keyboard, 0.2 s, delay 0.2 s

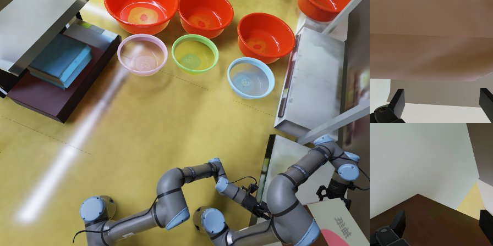R 893 1094 16, -10 62 -78, 39 -69 -61, 88. L 578 1082 -24, 83 -12 -54, -1 -98 20, 88. Camera 1369, 11 91 40, 99 -12 0

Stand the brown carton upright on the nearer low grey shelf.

esc
